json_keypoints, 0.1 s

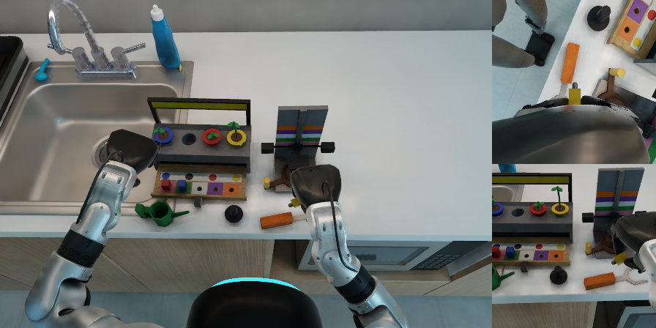R 310 -86 69, 7 22 -97, 88 44 16, 15, tips -42 75 119, -37 96 115, -61 44 48. L 348 242 96, 0 1 -100, 90 -43 0, 30, tips 39 68 123, 41 106 117, 60 45 47. Camera 2 -2 722, 51 4 -86, 5 -100 -2
{"right": {"points": [301.6, -113.0, 186.0, 294.4, -93.6, 66.5, 324.9, -78.5, 72.1], "thumb": [-42.3, 75.0, 118.8], "index": [-36.6, 96.4, 114.7], "middle": [-60.7, 44.1, 48.5]}, "left": {"points": [348.2, 241.4, 215.8, 370.8, 231.4, 95.7, 325.3, 252.9, 95.9], "thumb": [39.1, 68.5, 122.6], "index": [41.2, 106.1, 117.3], "middle": [60.3, 44.6, 47.5]}}

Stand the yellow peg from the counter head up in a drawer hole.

{"right": {"points": [302.0, -102.8, 187.8, 304.9, -81.9, 69.2, 322.1, -72.3, 73.0], "thumb": [-42.3, 74.9, 118.8], "index": [-36.7, 96.6, 114.7]}, "left": {"points": [348.3, 241.3, 216.0, 369.9, 231.8, 95.9, 326.7, 252.2, 96.1], "thumb": [39.2, 68.3, 122.6], "index": [41.4, 106.8, 117.5]}}
